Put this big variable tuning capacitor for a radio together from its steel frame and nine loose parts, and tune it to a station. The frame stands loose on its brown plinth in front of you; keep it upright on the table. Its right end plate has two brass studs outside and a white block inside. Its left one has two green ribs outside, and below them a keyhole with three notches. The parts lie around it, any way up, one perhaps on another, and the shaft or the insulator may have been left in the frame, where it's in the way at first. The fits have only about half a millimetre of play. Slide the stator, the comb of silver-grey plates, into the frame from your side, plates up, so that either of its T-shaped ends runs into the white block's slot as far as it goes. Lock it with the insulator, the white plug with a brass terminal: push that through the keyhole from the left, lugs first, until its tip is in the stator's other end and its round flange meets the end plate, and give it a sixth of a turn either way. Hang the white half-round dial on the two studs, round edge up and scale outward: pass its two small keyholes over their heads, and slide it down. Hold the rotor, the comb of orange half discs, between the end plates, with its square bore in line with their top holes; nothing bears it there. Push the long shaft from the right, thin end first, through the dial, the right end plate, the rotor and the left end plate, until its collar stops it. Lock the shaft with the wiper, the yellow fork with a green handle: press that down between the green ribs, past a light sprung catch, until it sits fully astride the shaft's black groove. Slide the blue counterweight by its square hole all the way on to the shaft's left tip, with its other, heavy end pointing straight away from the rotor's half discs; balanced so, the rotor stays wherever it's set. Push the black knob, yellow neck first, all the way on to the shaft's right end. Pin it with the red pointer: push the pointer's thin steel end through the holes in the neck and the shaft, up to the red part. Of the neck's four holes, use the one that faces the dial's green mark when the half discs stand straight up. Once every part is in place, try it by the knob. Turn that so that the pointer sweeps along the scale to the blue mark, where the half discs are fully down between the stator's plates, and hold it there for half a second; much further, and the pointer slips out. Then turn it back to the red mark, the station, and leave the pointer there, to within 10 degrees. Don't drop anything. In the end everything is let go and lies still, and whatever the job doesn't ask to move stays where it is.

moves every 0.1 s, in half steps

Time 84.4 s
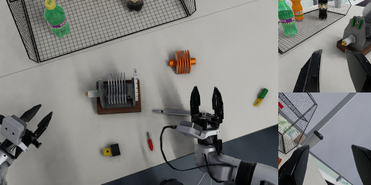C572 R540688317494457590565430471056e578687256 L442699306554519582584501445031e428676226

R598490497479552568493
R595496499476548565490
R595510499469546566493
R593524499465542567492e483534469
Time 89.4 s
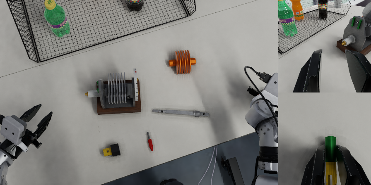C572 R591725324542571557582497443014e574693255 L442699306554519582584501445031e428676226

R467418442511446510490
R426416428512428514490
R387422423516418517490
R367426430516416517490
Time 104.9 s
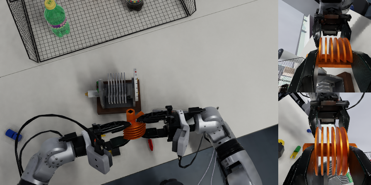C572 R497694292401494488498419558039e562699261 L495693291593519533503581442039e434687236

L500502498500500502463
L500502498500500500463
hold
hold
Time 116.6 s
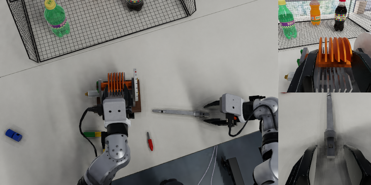C572 R545726308416553507508499600035e574686264 L485696321494517598600500506038e463706244

R484512499
R486512498500498502500
R494508497
R496506497
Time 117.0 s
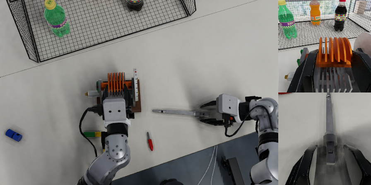C572 R543727309415552508508499600035e572687264 L485696321494517598600500506038e463706244

R500502498498500500465
R499502496498500500465
R499502496498500500480
R499502496498498500491
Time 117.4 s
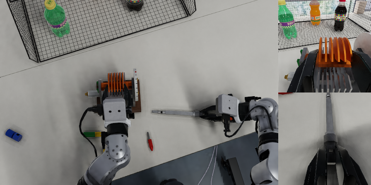C572 R543727308415552507508499600010e573687264 L485696321494517598600500506038e463706244

R502502498498500498491
R502502498498500498491
hold
hold
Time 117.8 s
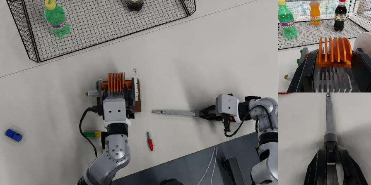C572 R543727308415552507508500600010e573686264 L485696321494517598600500506038e463706244

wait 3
R502498500
R502492500
R502480500502500500491
R500470502
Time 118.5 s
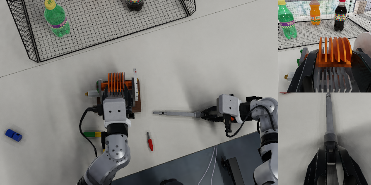C572 R543727308416554506507501600010e574686263 L485696321494517598600500506038e463706244

R494436513524496504491
R492404527546494505491
R489384547570490507491
R480378560586486508491
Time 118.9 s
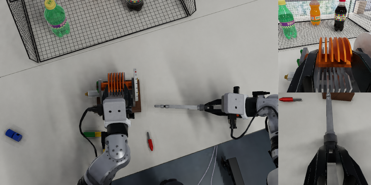C572 R544716310416553513504482598010e579681260 L485696321494517598600500506038e463706244

R477400567592484508491
R477420567592486505491
R473456554576490506491
R474480538560492503491
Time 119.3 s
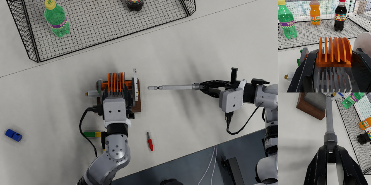C572 R538703322412537529497434575010e574682266 L485696321494517598600500506038e463706244

R476492523540494502491
R476494512526496502491
R481494505514498500491
R477488502508498501491
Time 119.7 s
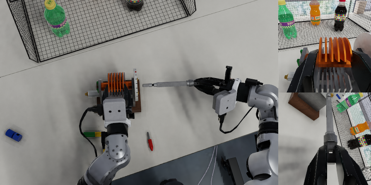C572 R536703324411533533496425566010e570683269 L485696321494517598600500506038e463706244

R482490501
R489490502
R493490505
R495488503506500503491
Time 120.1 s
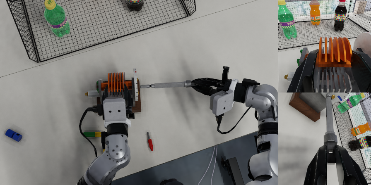C572 R534704324412534532495425566010e571684268 L485696321494517598600500506038e463706244

R495488503506500503491
R495488503505500505491
R497490504
R497492504
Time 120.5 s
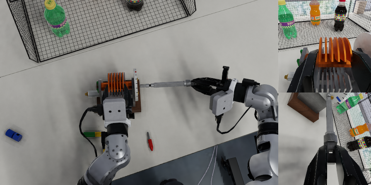C572 R534703324411533533496424565010e571684268 L485696321494517598600500506038e463706244

R498494502
R498496502
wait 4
R500498500
R500496500
R494498501
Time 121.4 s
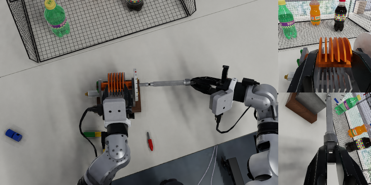C572 R533702324411531533497423564010e571684268 L485696321494517598600500506038e463706244

R492498501
R490502498506500499491
R488508496512500498491
R487508494503498496491
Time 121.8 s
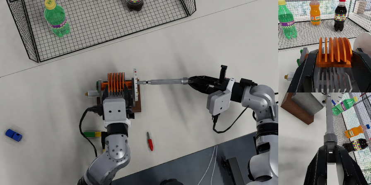C572 R531701325411528535499421561010e571684267 L485696321494517598600500506038e463706244

R485506494490498496491
R486506496478498497491
R484506497476498496491
R482502497492500499491
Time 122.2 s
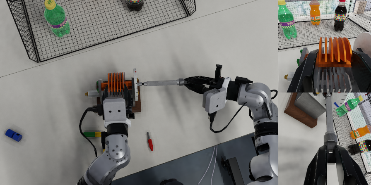C572 R528702324411532531497427568010e572684267 L485696321494517598600500506038e463706244

R482502497508500499491
R490500498512500500491
R494500499506500499491
hold
